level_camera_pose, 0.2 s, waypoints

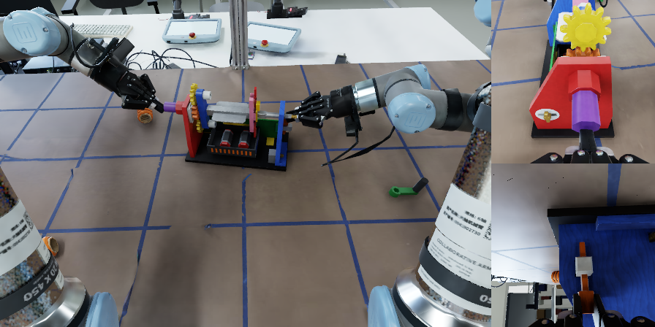R 113 506 603, -89 42 14, -16 -1 -99, 14. L -238 467 601, 73 67 -12, -17 0 -99, 0. Camera 612, -2 76 65, 100 2 0
R528626401411542514484499401014 L441617400573567488483500401000

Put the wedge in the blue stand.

R528627401411543514484499401000 L440617400574566489484501401000
